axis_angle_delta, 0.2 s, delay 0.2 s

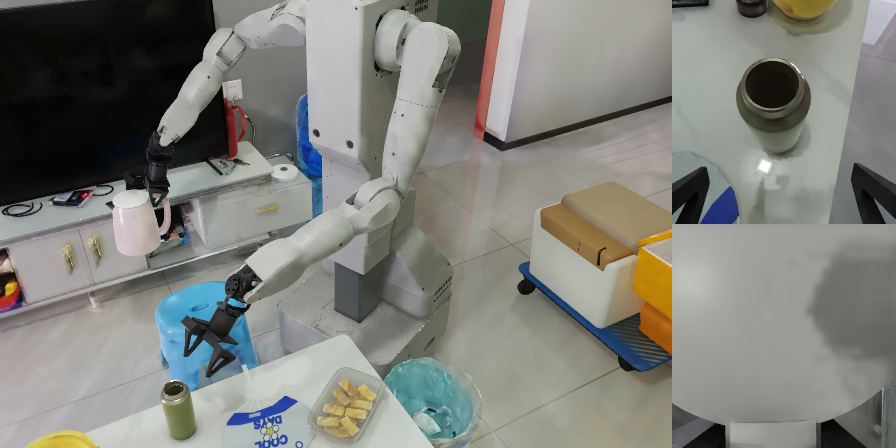R 373 -579 209, 25 -14 -96, -47 -88 0, 32. L 748 59 178, 70 -10 -71, -14 -99 0, 89. Base. Camera 1336 932 1270, -65 -50 -56, -61 79 0

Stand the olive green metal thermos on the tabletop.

right rotation: 0.19 -0.27 -0.94 0.1; gripper: 0.0
left position: 3.4 0.8 -2.8; rotation: 0.30 0.08 0.95 0.4
base: 0.0 0.0 0.0
